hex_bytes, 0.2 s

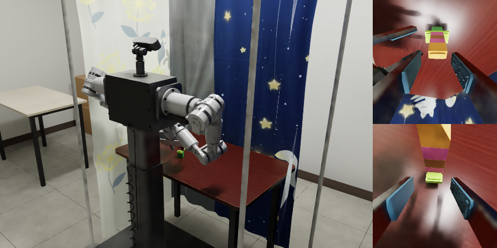R -52 813 1801, 17 71 68, 97 1 -25, 52. L -52 732 1856, 32 94 -11, 33 0 94, 43. Camera 895, 0 34 94, 100 0 0

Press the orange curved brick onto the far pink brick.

7F77EC7EC7FC7E481272D80A8067E98008008008F5
